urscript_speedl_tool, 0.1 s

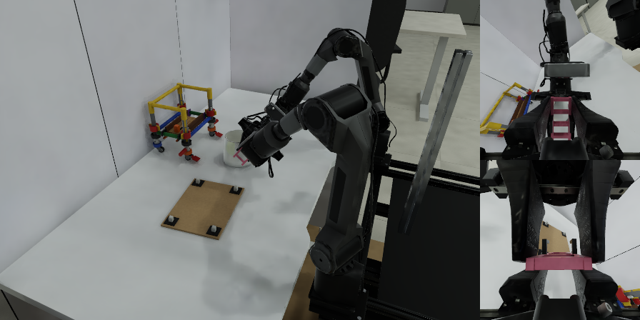R 18 545 878, -57 27 -78, -72 -61 32, 37. L 65 494 885, 13 35 93, 73 60 -33, 37. Camera 643, 0 55 84, 100 0 0

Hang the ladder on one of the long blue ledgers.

speedl(in_tool([0.000, 0.000, 0.000, 0.00, 0.00, 0.00]), a=5) # right
rq_move(178) # right
speedl(in_tool([0.000, 0.000, 0.000, 0.00, 0.00, 0.00]), a=5) # left
rq_move(170) # left
